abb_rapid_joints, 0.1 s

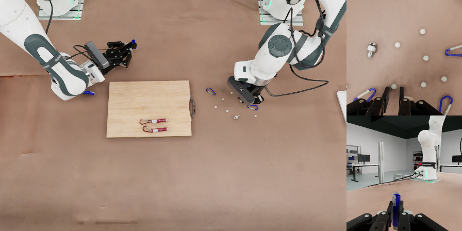R joints 2 43 17 -125 63 95 -164, 256 -146 87, -63 77 1, 77 63 -1, 13. L joints -5 20 -17 -140 12 163 16, 457 309 18, 6 -8 -100, -78 -63 0, 20. Camera 872 23 1030, -32 0 -95, -1 100 0
T_ROB_R: MoveAbsJ [2.2,42.7,16.8,-125.2,63.5,95.3,-164.0], vmax, fine, tool0;
T_ROB_R: g_MoveTo 12.7;
T_ROB_L: MoveAbsJ [-5.1,20.0,-17.4,-140.2,12.3,162.9,16.3], vmax, fine, tool0;
T_ROB_L: g_MoveTo 20.2;

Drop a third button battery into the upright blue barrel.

T_ROB_R: g_MoveTo 0.0;
T_ROB_L: MoveAbsJ [-5.1,20.2,-17.2,-140.9,12.2,163.8,15.9], vmax, fine, tool0;
T_ROB_L: g_MoveTo 19.6;
